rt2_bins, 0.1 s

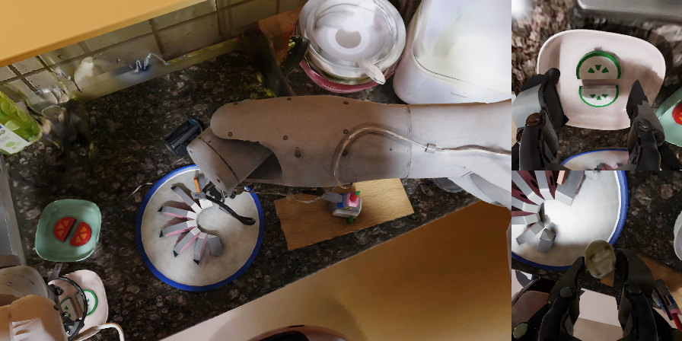R 447 -42 130, 11 3 -99, 42 -91 2, 29. L 353 338 44, -3 13 -99, 99 14 -1, 61. Camera 238 -5 812, 31 -12 -94, -35 -94 0

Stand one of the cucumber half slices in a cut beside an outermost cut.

0 126 137 125 129 129 120 255 128 128 128 128 128 128 125
